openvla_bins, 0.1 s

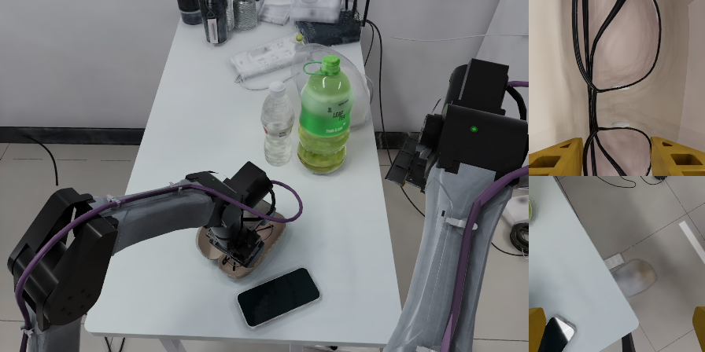R 257 18 616, 30 21 93, 83 42 -37, 93. L -47 152 877, 14 49 86, 80 46 -39, 38. Camera 806, -3 -63 -78

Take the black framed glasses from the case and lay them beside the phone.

128 128 128 128 128 128 255 127 123 121 127 127 128 93
